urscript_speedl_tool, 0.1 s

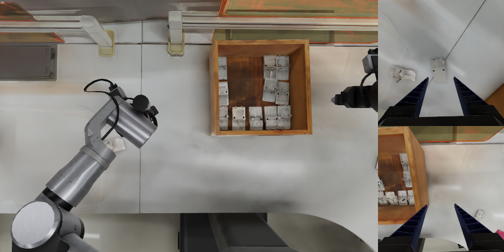R 471 760 115, 0 99 17, 100 0 1, 71. L -145 886 62, -8 99 12, 83 1 55, 68. Camera 952, 2 100 5, 100 -2 0

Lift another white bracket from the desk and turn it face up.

speedl(in_tool([0.000, 0.000, 0.000, 0.00, 0.00, 0.00]), a=5) # right
rq_move(77) # right
speedl(in_tool([0.002, -0.011, 0.018, 0.00, 0.00, 0.00]), a=5) # left
rq_move(85) # left
